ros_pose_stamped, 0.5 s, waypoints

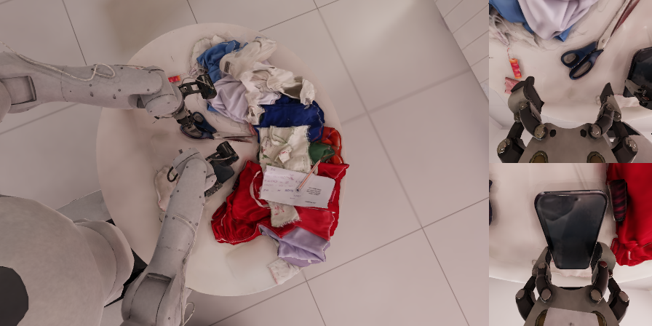R 324 101 35, 2 0 -100, 20 -98 0, 81. L 359 306 105, 16 0 -99, -2 -100 0, 110. Camera 395 -33 1107, 6 12 -99, 90 -43 0
right_pose: {position: {x: 0.3236, y: 0.1014, z: 0.0350}, orientation: {x: 0.995, y: 0.101, z: 0.011, w: 0.001}}
right_gripper: {position: 0.0807}
left_pose: {position: {x: 0.3594, y: 0.3055, z: 0.1045}, orientation: {x: -0.997, y: 0.011, z: -0.078, w: 0.001}}
left_gripper: {position: 0.1099}

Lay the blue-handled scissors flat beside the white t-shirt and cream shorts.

right_pose: {position: {x: 0.3259, y: 0.1112, z: 0.0164}, orientation: {x: 0.995, y: 0.101, z: 0.009, w: 0.000}}
right_gripper: {position: 0.0395}
left_pose: {position: {x: 0.3577, y: 0.3087, z: 0.1120}, orientation: {x: -0.995, y: -0.042, z: -0.088, w: 0.005}}
left_gripper: {position: 0.1104}
